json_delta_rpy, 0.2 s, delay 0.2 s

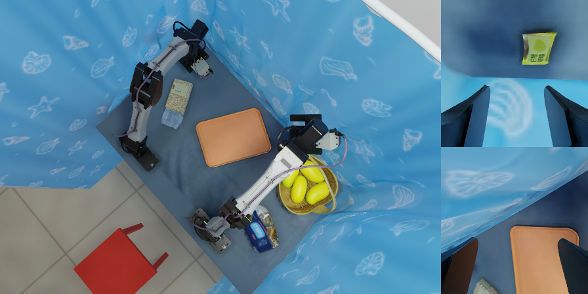R 500 -168 276, 66 6 -75, -48 -73 -49, 86. L 438 403 59, 6 9 -99, -100 2 -6, 58. Camera 137 -149 1356, 10 11 -99, 74 -67 0

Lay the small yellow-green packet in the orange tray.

{"right": {"grip": 1.00}, "left": {"position": {"x": 0.3, "y": 0.6, "z": -3.2}, "rotation": {"roll": 0.0, "pitch": 0.1, "yaw": 0.2}, "grip": 0.67}}
